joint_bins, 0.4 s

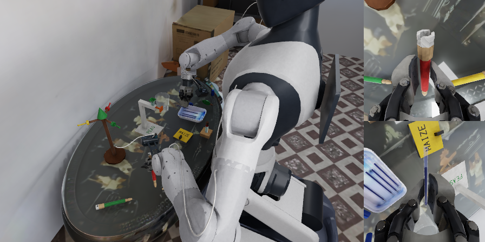R joints -6 -39 -23 -90 -125 -39 -45, 387 -162 151, -14 46 -88, 37 84 38, 3. L joints 98 -31 -54 -116 57 4 -32, 351 227 121, 56 -32 -76, -63 -76 -15, 16. Camera -47 700 958, 34 -64 -69, -89 -47 0

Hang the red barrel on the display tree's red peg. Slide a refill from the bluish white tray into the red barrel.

113 130 153 129 187 112 145 0 150 101 122 129 150 148 178 0
